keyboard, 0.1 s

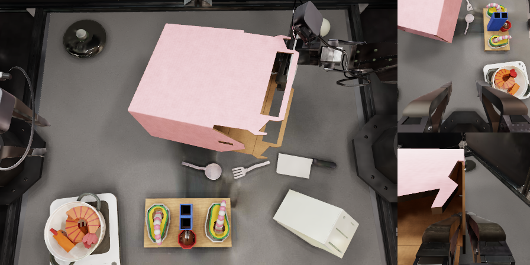R 97 566 315, -90 35 25, 30 10 95, 2. L -258 446 105, 47 88 0, -1 0 -100, 35. Camera 698, -1 97 24, 100 1 0

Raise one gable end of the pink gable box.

R> a6 r6 s5 k3 e2 l1 x2
